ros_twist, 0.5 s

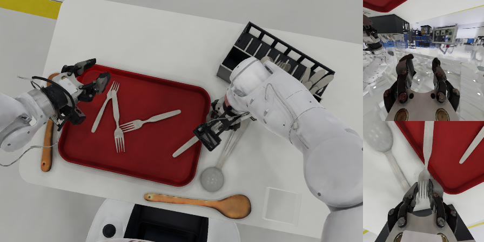R 400 -78 46, -28 20 -94, 59 81 0, 25. L 441 243 192, 75 -54 -38, 58 82 -3, 44. Camera 227 -11 998, 16 4 -99, 22 -98 0

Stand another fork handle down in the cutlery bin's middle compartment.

right_twist: {linear: {x: 0.002, y: -0.001, z: 0.035}, angular: {x: 0.00, y: 0.00, z: 0.00}}
right_gripper: {position: 0.000}
left_twist: {linear: {x: 0.000, y: 0.000, z: 0.000}, angular: {x: 0.00, y: 0.00, z: 0.00}}
left_gripper: {position: 0.045}
